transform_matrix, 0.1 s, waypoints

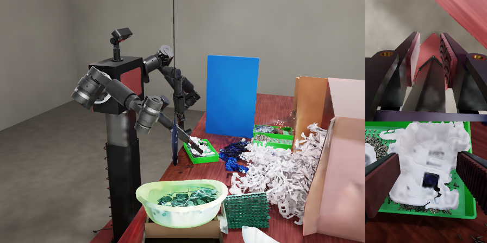R 436 -39 60, 56 44 -70, 62 -78 0, 60. L 235 216 80, 0 18 -98, 67 -73 -13, 23. Camera 935 -1676 848, -32 88 -34, 94 34 0
right matrix: 0.549 0.622 0.559 0.436 0.436 -0.783 0.443 -0.039 0.713 0.000 -0.701 0.060; gripper: 0.060
left matrix: 0.741 0.672 0.003 0.235 0.660 -0.729 0.180 0.216 0.123 -0.132 -0.984 0.080; gripper: 0.023

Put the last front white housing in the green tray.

right matrix: 0.552 0.621 0.557 0.436 0.434 -0.784 0.444 -0.039 0.712 -0.004 -0.702 0.058; gripper: 0.072
left matrix: 0.742 0.670 0.001 0.236 0.659 -0.730 0.181 0.216 0.122 -0.134 -0.984 0.080; gripper: 0.024
